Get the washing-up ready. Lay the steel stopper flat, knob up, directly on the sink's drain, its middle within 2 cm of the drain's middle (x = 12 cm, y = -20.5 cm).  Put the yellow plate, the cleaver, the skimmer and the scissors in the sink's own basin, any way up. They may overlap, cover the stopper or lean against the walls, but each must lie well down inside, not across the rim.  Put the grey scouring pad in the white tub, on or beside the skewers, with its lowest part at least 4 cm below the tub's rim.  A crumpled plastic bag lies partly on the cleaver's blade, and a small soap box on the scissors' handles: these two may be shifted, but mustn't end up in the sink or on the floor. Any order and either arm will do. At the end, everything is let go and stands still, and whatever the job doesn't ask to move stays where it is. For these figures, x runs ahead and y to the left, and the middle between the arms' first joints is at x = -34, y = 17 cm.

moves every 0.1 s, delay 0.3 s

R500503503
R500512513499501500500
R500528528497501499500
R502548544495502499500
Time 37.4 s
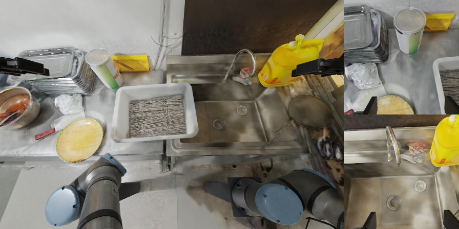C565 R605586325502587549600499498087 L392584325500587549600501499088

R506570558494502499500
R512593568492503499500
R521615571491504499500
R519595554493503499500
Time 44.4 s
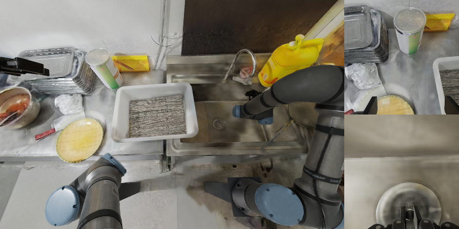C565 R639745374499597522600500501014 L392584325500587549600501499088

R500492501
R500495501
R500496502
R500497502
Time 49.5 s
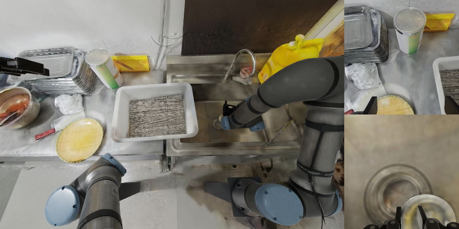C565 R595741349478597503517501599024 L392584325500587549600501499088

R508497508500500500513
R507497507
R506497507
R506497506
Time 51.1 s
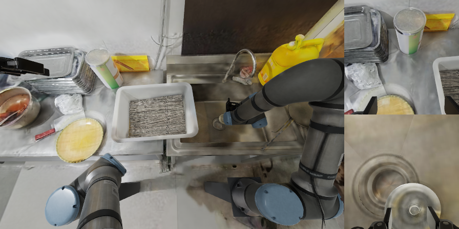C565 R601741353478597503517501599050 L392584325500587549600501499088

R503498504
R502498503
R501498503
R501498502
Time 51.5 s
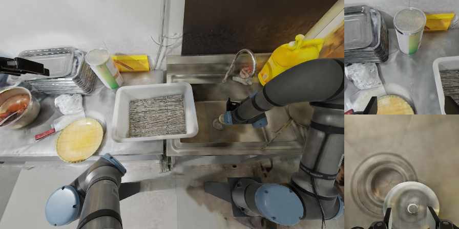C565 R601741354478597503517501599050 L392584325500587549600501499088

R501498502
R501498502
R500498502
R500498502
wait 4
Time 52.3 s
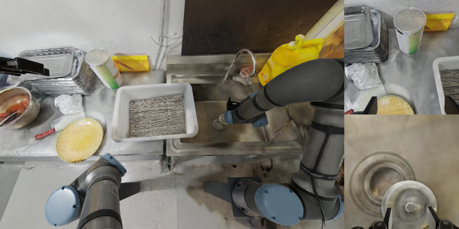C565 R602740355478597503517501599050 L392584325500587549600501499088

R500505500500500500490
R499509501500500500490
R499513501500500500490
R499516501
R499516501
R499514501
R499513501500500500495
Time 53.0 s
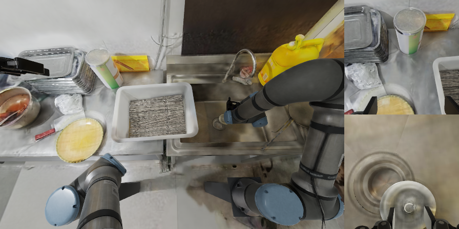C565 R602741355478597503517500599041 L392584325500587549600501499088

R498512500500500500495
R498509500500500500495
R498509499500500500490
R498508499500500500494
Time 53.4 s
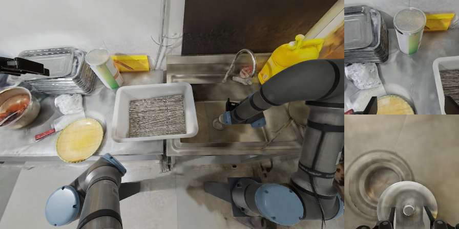C565 R602744356478597504517500599039 L392584325500587549600501499088

R498508499500500500495
R499506499500500500465
R499505499500500500469
R499503499500500500470
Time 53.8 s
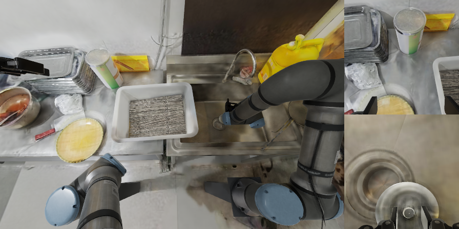C565 R601746356478597504516500599033 L392584325500587549600501499088

R499503499500500500470
R499502499499500500481
R499502499499500500485
R499502499499500500485
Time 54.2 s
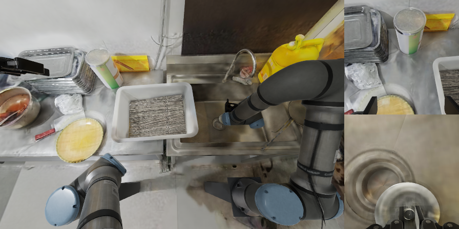C565 R601747356478597504516500599018 L392584325500587549600501499088

R500502498499500500485
R500502498
R500502498
R500502498
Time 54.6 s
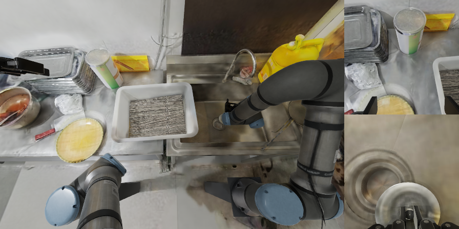C565 R601747356478597504516500599014 L392584325500587549600501499088

R500502498
R500496498
R500490498
R500486498
R500487499
R500491499
R500495499
R500498499
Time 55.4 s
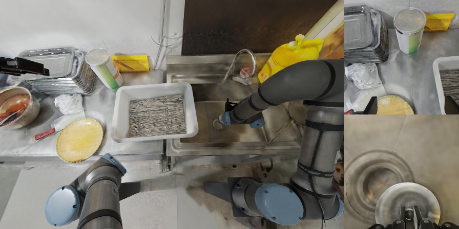C565 R601745356478597503516500599014 L392584325500587549600501499088

hold
hold
hold
hold
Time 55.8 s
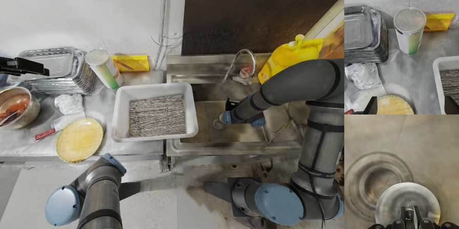C565 R601743356478597503516500599014 L392584325500587549600501499088

R495500495
R491500491
R486500488
R484500486
R482500485
R486500488
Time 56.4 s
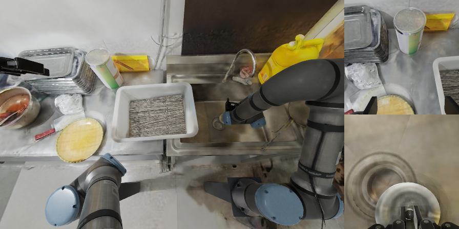C565 R600744354478597503516501599014 L392584325500587549600501499088

R486501488
R486503489
R486505488
R486506488
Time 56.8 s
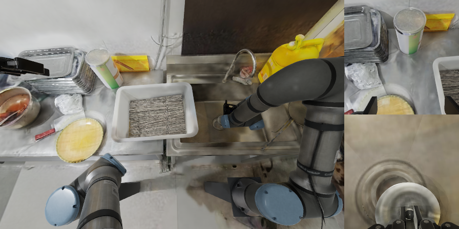C565 R597744351478597503516501599014 L392584325500587549600501499088

R487507488
R489507489
R492507492
R495508495
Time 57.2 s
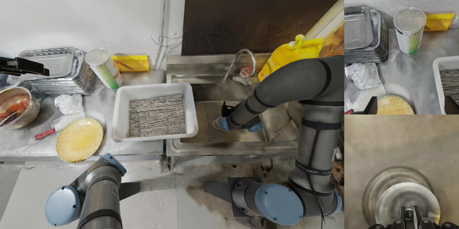C565 R593744348478597503516500599014 L392584325500587549600501499088

R497507497500501500514
R498506498
R499504499500501500517
R499502499500501500517
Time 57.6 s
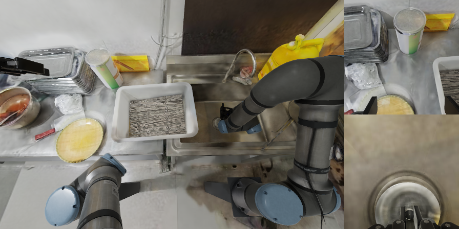C565 R591746346478597503516500599014 L392584325500587549600501499088

R500495499500501500529
R500489499500501500518
R500488500500501500516
R500483501500500500530
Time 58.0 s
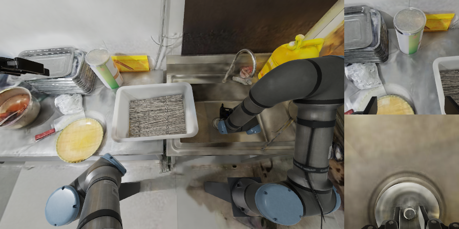C565 R591746346478597504516500599029 L392584325500587549600501499088

R500481501500500500519
R500483500500500500515
R500487500500500500515
R500492500500500500505
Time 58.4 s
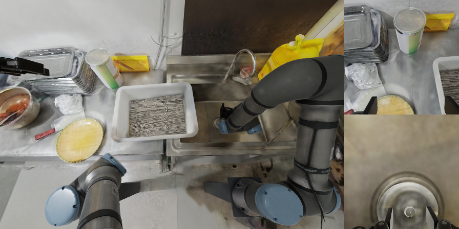C565 R591744346478597504516500599047 L392584325500587549600501499088

R500496500
hold
hold
hold
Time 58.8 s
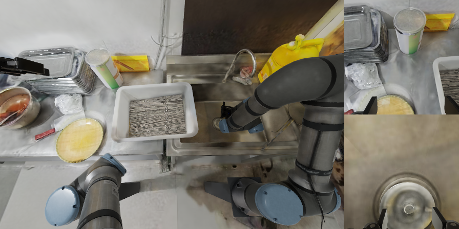C565 R591740346478597504516500599061 L392584325500587549600501499088

hold
R508489510503501500500
R531460532509503500500
R567418556518505499500
R563424552517505499500
R594389560524507497500
R575413543519505497500
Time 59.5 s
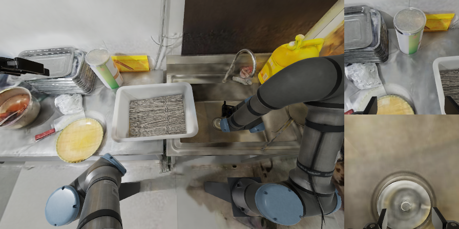C565 R593737348478597506517498599062 L392584325500587549600501499088

R598386541523507494500
R577412528517505495500
R588398522519506493500
R566424513514504494500
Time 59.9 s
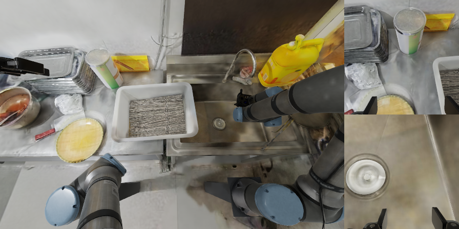C565 R609717361479595522521483596062 L392584325500587549600501499088

R559432508512504494500
R540454504508503496500
R526470502505502497500
R515483501503501499500
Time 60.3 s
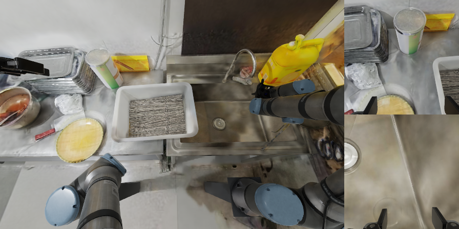C565 R631692368486591538524466591062 L392584325500587549600501499088

R508492501
R504496501
R502498501
hold
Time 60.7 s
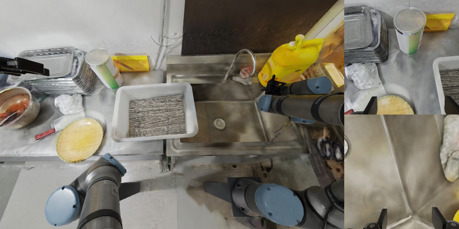C565 R639683368489589543525460588062 L392584325500587549600501499088

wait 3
R492500517499499497500
R470502553498497493500
R445502587497495488500
R436503594497495487500
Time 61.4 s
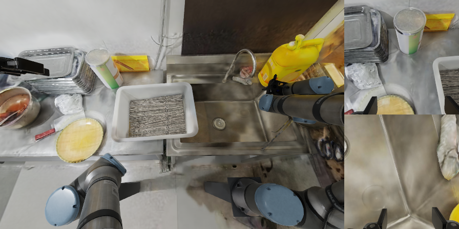C565 R640682369489589544525460588062 L392584325500587549600501499088

R446503575498496489500
R462502549499498493500
R478502526499499496500
R488502512
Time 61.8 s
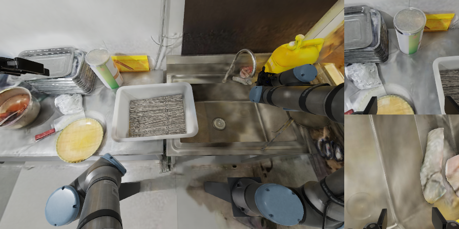C565 R630682385494591542519460590062 L392584325500587549600501499088

R494503505
R497503502
R498503500
R499503500
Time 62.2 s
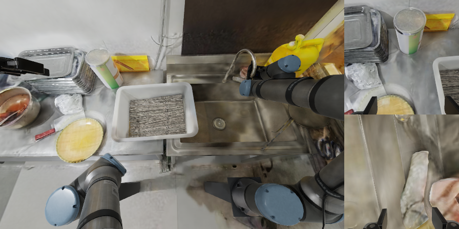C565 R624682394498591542515459590062 L392584325500587549600501499088

R499502500
R499502499
R499502499
R499502499
R499502499
R499502499
R500502499
R500502499
R500502499
R500502499
R501507502502499500494
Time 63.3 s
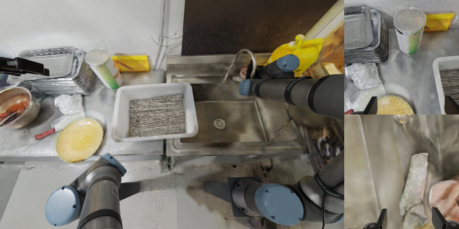C565 R623682394498591541515459590062 L392584325500587549600501499088

R501512505505498499494
R502516508507498499494
R502516508507497499490
R502516508506498499500
R502516508504498499500
R501516508
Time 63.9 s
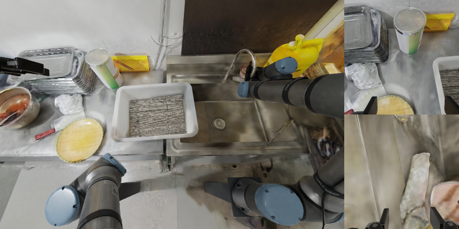C565 R623685395498590544515457589056 L392584325500587549600501499088

R501515508
R501512508
R501505506500500500486
R501500504500500500486
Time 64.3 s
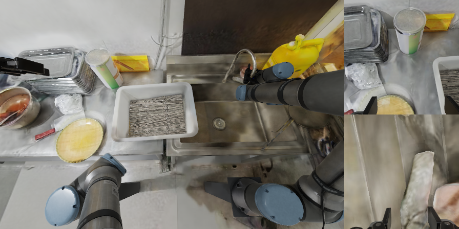C565 R623689397498588547513454588052 L392584325500587549600501499088

R501499502500500500460
R501498501500500500460
R501498501500500500460
R501498501500500500462
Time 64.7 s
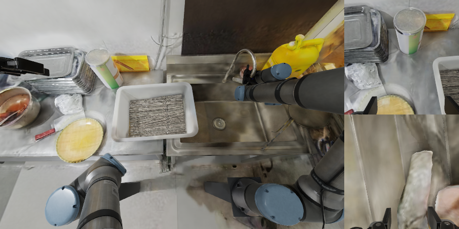C565 R623691398498588547513453588046 L392584325500587549600501499088

R501497501501500500463
R501497501501500500463
R501497501
R501497501
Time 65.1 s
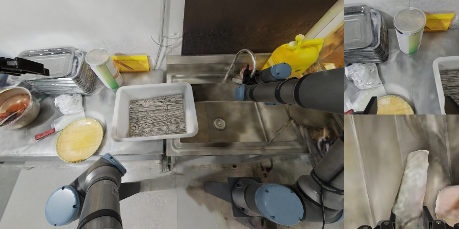C565 R623691398498588547513454588037 L392584325500587549600501499088

R501498501
R501498501
R501492498
R501487496
R501482493
R501479491
R501479491
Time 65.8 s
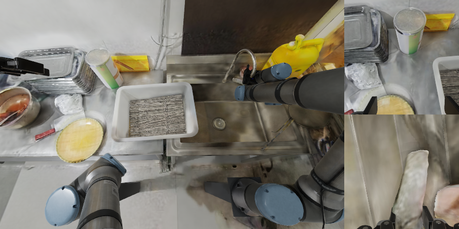C565 R623691398498588547513453587037 L392584325500587549600501499088

R500483493
R500488495
R500493498
R500496499
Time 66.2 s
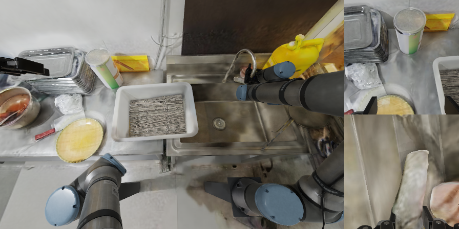C565 R623686397498588547513453587037 L392584325500587549600501499088

R500497500
R500498500
hold
hold
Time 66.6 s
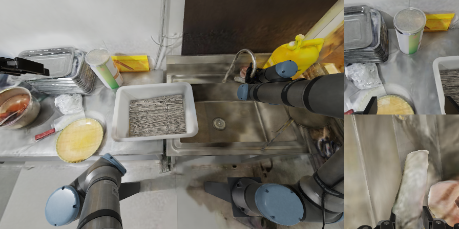C565 R623685396498588547513453587037 L392584325500587549600501499088

hold
R502501490500499501490
R505505464502497505490
R507509430504494509490
R506509400506492512490
R502506386507491514490
R498502398507492512490
R497499426506494509490
R497498454504496505490
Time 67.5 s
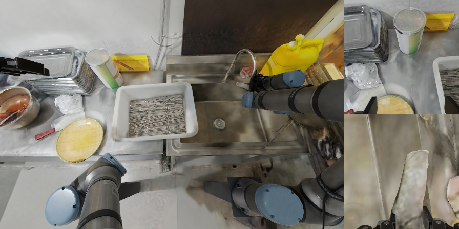C565 R625686382491587549513452587037 L392584325500587549600501499088

R498499476502498502490
R499499489
R500500495
R500499498
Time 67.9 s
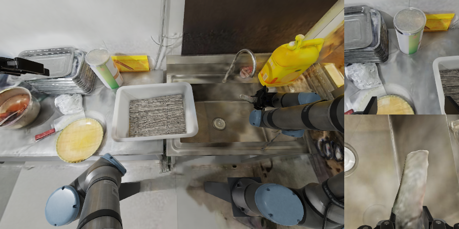C565 R624687362481583552513449585037 L392584325500587549600501499088

hold
hold
hold
R495498502
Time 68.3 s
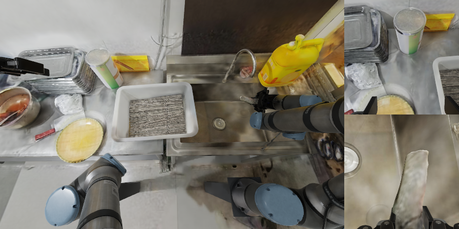C565 R624686360480583553512449585037 L392584325500587549600501499088

R480492507500497500490
R457483514500495499490
R429471520499492499490
R400459523499489499490
R374448520499486498490
R396457514499489498490
R381451505499488498490
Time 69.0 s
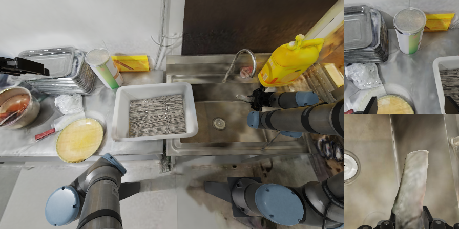C565 R615683362479583552508449585037 L392584325500587549600501499088

R370445494500487498490
R395455492500489499490
R383448482501488499490
R378444470501487499490
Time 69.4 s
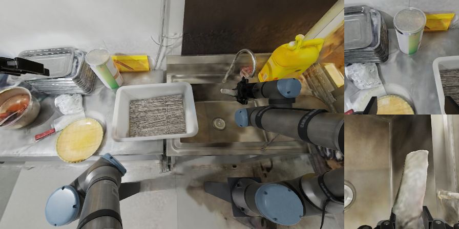C565 R591673366476584549500449586036 L392584325500587549600501499088

R402455473501489499490
R398452463502489500490
R402452456502489500490
R406452451502489500490
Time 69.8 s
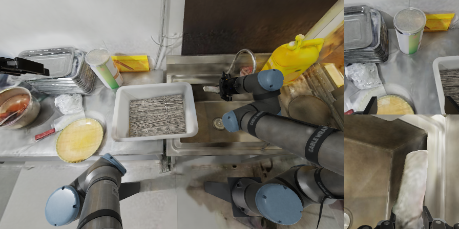C565 R559659363471584546489449585036 L392584325500587549600501499088

R417456452502490501490
R437465460502492501490
R459476472501495501490
R476486484501497501490
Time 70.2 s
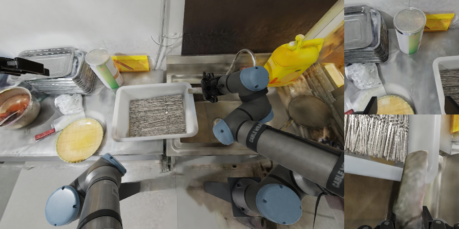C565 R536648353467583544480448583036 L392584325500587549600501499088

R488492492
R494496496
R497498499
R498499499
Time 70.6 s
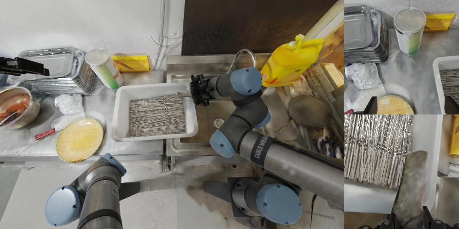C565 R524641346464583544476447581036 L392584325500587549600501499088

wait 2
R493503501498501499490
R476514501495503497490
R452528501491506495490
R425546499487509491490
R403562493486512488490
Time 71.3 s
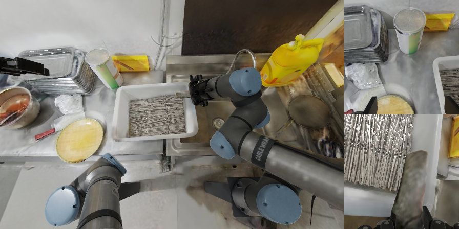C565 R522641345464583543476447581036 L392584325500587549600501499088

R391574485486514486490
R413560485490511488490
R416562479492511488490
R426558477495509489490
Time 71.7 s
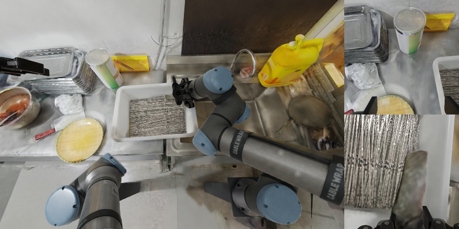C565 R510648345470587538478454586036 L392584325500587549600501499088

R439549479496508490490
R456536484498505493490
R473523489499503495490
R485513494499502498490
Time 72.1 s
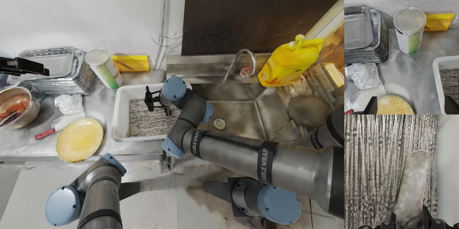C565 R486665340485593532482465592036 L392584325500587549600501499088

R493507497
R496503499
R498502500
hold
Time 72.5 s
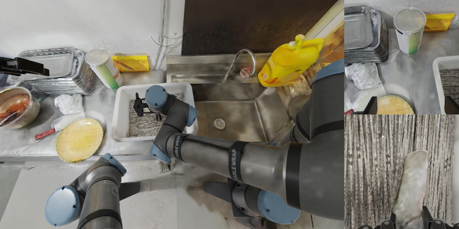C565 R478672337490594532484467593036 L392584325500587549600501499088

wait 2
R499507500
R499512500
R499514500
R500514500
R501514500
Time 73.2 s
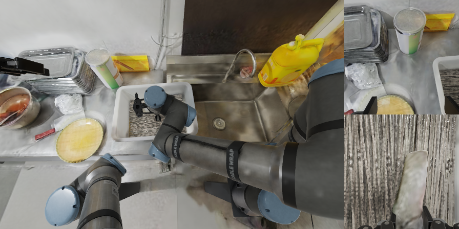C565 R477673337490595531484468593036 L392584325500587549600501499088

R501511500500500499514
R501508500
R501505500500500500513
R501502500500500500514
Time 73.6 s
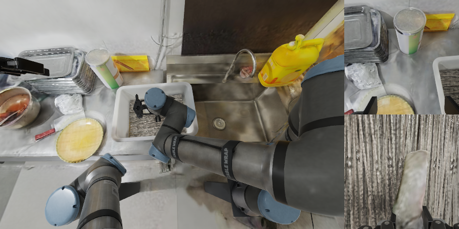C565 R477675337490595531484468593036 L392584325500587549600501499088

R500495499500500500512
R500489499
R500489499
R500483500
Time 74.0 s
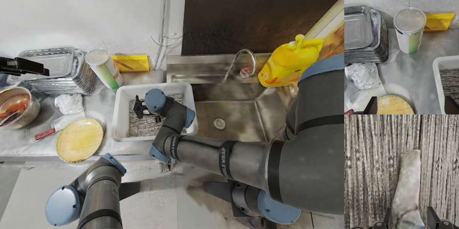C565 R477677337491595531484468593050 L392584325500587549600501499088

R499480500
R500483500
R500481500
R500480500
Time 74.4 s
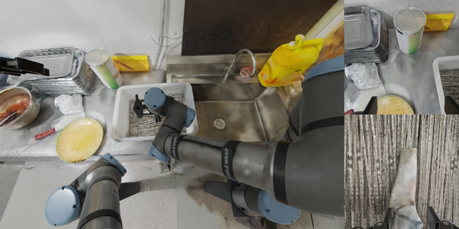C565 R477675337491595531484468593049 L392584325500587549600501499088

R499483500
R499487500
R499492500
R499495500
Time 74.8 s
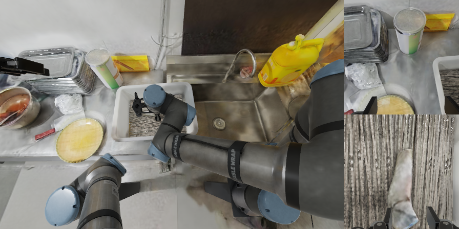C565 R477671337491595531484468593049 L392584325500587549600501499088

R500497500
R500497500
R500498500
R500498500
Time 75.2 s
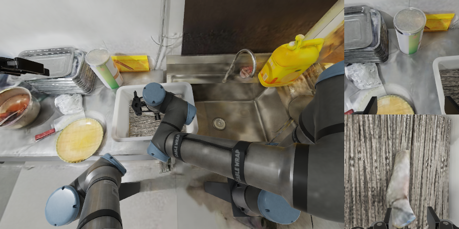C565 R477669337491595531484468593049 L392584325500587549600501499088

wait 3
R510492505501502501500
R538476518501508503500
R581454532502516507500
R628434542503525510500
R613443535502522509500
R641436530503527511500
